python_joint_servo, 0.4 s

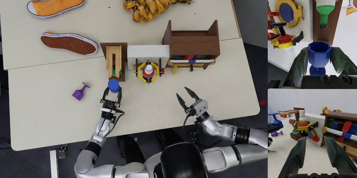R joints -2 -93 23 -59 67 -14 -38, 263 -105 205, 91 41 -9, 41 -91 0, 38. L joints -31 78 -60 -10 112 35 -8, 351 153 150, 90 -44 0, 44 90 0, 42. Camera 140 118 1106, 19 -4 -98, -21 -98 0
right.servo_j([-0.041, -1.616, 0.404, -1.028, 1.166, -0.249, -0.655])
right.gripper.move(0.038)
left.servo_j([-0.540, 1.358, -1.040, -0.168, 1.951, 0.617, -0.136])
left.gripper.move(0.042)

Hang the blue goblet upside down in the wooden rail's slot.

right.gripper.move(0.039)
left.servo_j([-0.689, 1.214, -1.031, 0.014, 1.904, 0.498, -0.059])
left.gripper.move(0.027)
